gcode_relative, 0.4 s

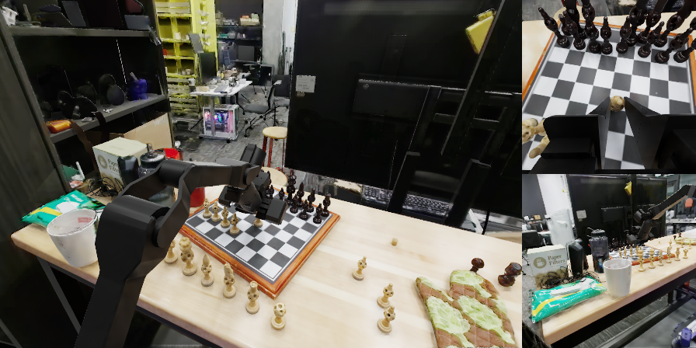R 567 -3 67, 57 -4 -82, -7 -100 0, 18. Camera 13 -218 524, 82 31 -48, 38 -93 4

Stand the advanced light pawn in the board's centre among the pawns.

G91 G1 X-0.3 Y-0.5 Z5.4 A0.1 B0.0 C0.1 S0.0
